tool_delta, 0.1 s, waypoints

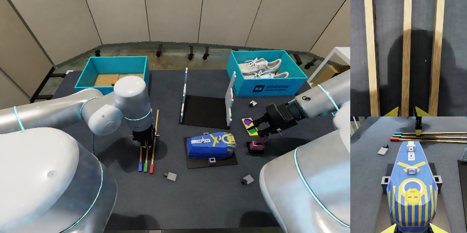R 325 584 370, -71 71 -6, -9 0 100, 30. L -134 707 362, 0 100 0, 100 0 4, 15. Camera 736, 0 79 61, 100 0 0

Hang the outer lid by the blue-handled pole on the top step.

R500501500500499501501 L501500513500500500499
